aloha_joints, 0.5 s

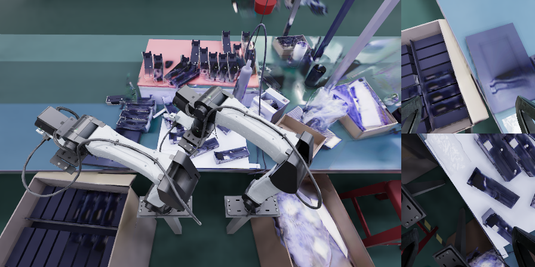R joints 51 83 86 -80 0 -6, 174 50 222, 13 16 -98, 85 -53 2, 98. L joints 66 64 70 -60 0 1, 117 430 254, 24 53 -81, 91 -42 0, 98. Camera -197 44 843, 54 -2 -84, -1 -100 1
[1.147, 1.119, 1.226, -1.048, 0.003, 0.011, 1.00, 0.897, 1.450, 1.493, -1.405, 0.000, -0.109, 1.00]

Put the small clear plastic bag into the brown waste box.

[1.144, 1.125, 1.224, -1.058, -0.007, -0.004, 1.00, 0.992, 1.734, 1.659, -1.333, -0.040, -0.308, 1.00]
